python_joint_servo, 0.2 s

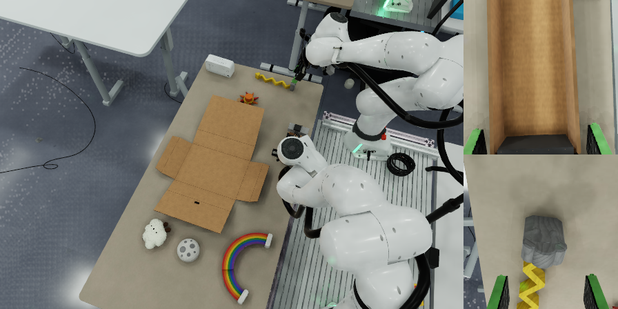R joints -51 -39 35 -164 45 138 125, 373 -521 84, 27 3 -96, -9 100 1, 59. L joints -45 12 -15 -131 -34 163 62, 297 -133 18, 1 -45 -89, -100 -3 0, 77. Camera 305 570 1169, 16 -48 -86, -95 -32 0
right.servo_j([-0.893, -0.672, 0.612, -2.861, 0.777, 2.406, 2.187])
right.gripper.move(0.059)
left.servo_j([-0.792, 0.212, -0.263, -2.279, -0.593, 2.848, 1.082])
left.gripper.move(0.077)

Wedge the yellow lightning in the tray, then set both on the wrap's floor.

right.servo_j([-0.908, -0.677, 0.688, -2.893, 0.818, 2.475, 2.336])
left.servo_j([-0.794, 0.205, -0.262, -2.283, -0.590, 2.847, 1.068])
left.gripper.move(0.036)
